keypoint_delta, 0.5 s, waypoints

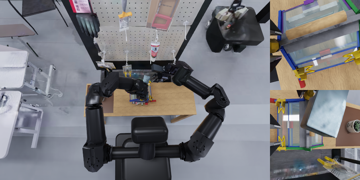R 149 1042 437, -50 87 -3, -5 0 100, 25. L 54 1118 305, -1 100 0, 97 1 -23, 39. Camera 1354, 0 95 32, 100 0 0

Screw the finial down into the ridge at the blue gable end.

R500500500501501494500501503 L500498499506500522496500474
